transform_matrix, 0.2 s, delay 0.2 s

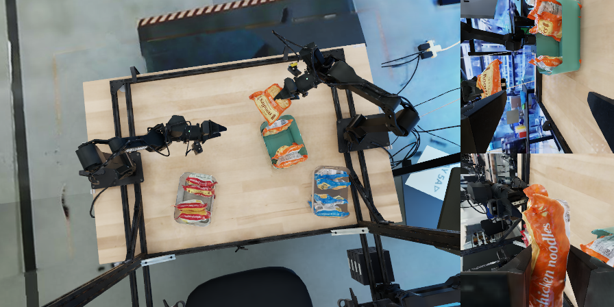R 135 -150 242, -26 84 -48, 9 -47 -88, 24. L 68 68 155, -5 -96 -29, 0 29 -96, 79. Camera -209 74 1448, 15 -2 -99, -15 -99 0
right matrix: 0.961 0.094 -0.258 0.135 0.272 -0.472 0.839 -0.150 -0.043 -0.877 -0.479 0.242; gripper: 0.024
left matrix: -0.998 0.001 -0.055 0.068 0.053 0.287 -0.956 0.068 0.015 -0.958 -0.287 0.155; gripper: 0.079

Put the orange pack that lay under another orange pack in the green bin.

right matrix: 0.767 0.578 -0.280 0.089 0.618 -0.547 0.564 -0.134 0.173 -0.606 -0.777 0.214; gripper: 0.000
left matrix: -0.999 0.001 -0.055 0.068 0.053 0.287 -0.956 0.068 0.014 -0.958 -0.287 0.155; gripper: 0.080
